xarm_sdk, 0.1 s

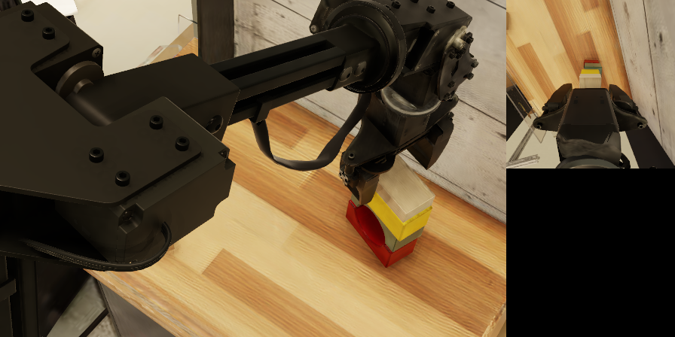R 335 -47 107, 2 0 -100, 94 -34 1, 50. Camera 11 -152 616, 43 32 -84, 59 -81 0
arm.set_servo_cartesian([335.2, -46.8, 107.0, 179.2, -0.6, 70.1])
arm.set_gripper_position(830)

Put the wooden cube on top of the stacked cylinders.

arm.set_servo_cartesian([331.7, -44.2, 119.0, 179.6, -0.5, 69.8])
arm.set_gripper_position(850)
